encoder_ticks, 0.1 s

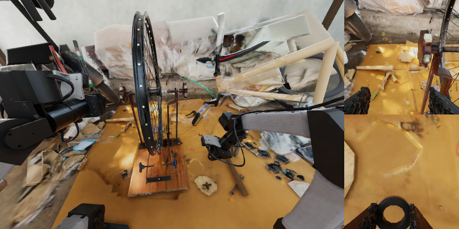R joints 14 96 64 -49 -25 -75, 297 -140 81, 3 45 -89, 100 1 4, 32. L joints 1 41 63 -33 -8 -2, 262 317 401, 97 15 -19, 16 -99 0, 57. Camera -85 6 556, 85 9 -52, 8 -100 -4
2210,3146,2780,1492,1762,1190,32,2055,2514,2766,1673,1954,2023,57

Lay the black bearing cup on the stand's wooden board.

2256,3146,2736,1617,1682,1309,27,2055,2514,2766,1673,1954,2023,56
